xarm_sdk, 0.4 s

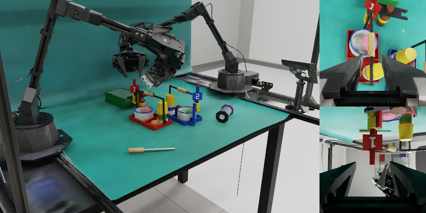R 111 25 160, -74 38 -55, -45 -89 -1, 49. L -70 59 173, 74 -14 -66, 7 -96 28, 26. Camera -876 703 463, 72 -60 -35, -64 -77 0
right.set_servo_cartesian([110.6, 25.4, 159.8, -179.2, 56.7, -26.1])
right.set_gripper_position(638)
left.set_servo_cartesian([-70.2, 58.5, 173.0, 156.6, -44.3, 21.1])
left.set_gripper_position(339)

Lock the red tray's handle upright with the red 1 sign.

right.set_servo_cartesian([112.1, 25.4, 165.6, -178.3, 56.5, -25.5])
right.set_gripper_position(653)
left.set_servo_cartesian([-72.9, 57.9, 179.2, 156.2, -43.5, 21.2])
left.set_gripper_position(338)
